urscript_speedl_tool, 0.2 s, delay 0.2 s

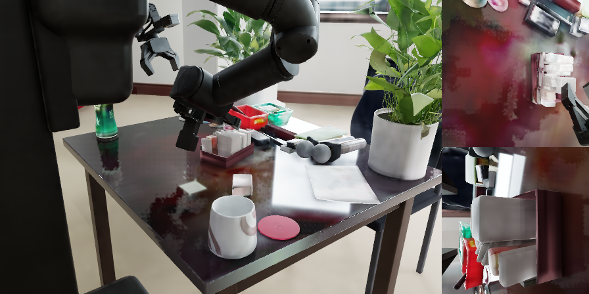R 23 354 1069, 50 56 66, -80 -1 61, 60. L -180 262 1272, 33 90 -27, -62 -1 -79, 106. Camera 475, 0 37 93, 100 0 0

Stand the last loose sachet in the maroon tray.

speedl(in_tool([0.120, -0.151, -0.129, -0.33, 0.72, -0.54]), a=5) # right
rq_move(85) # right
speedl(in_tool([0.000, 0.000, 0.000, 0.00, 0.00, 0.00]), a=5) # left
rq_move(0) # left
